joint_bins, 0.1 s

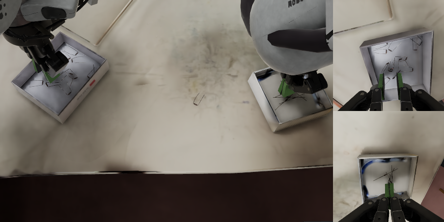R joints 26 -4 -5 -164 0 149 90, 287 -191 46, -18 -7 -98, -91 -36 19, 1. L joints -11 0 -2 -162 1 157 31, 335 217 36, -8 2 -100, -70 -71 4, 25. Camera -14 2 689, 38 1 -93, -1 -100 -2

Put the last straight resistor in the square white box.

128 128 128 128 129 129 127 0 128 128 128 128 128 128 128 74
